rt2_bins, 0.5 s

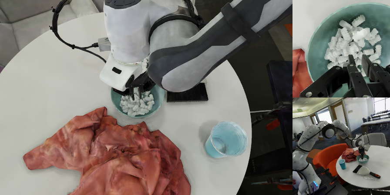R 650 -118 57, 0 1 -100, -96 -28 0, 19. Camera 599 162 606, 3 -45 -89, -100 -7 0

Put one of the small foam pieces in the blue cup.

0 128 128 119 128 128 128 200
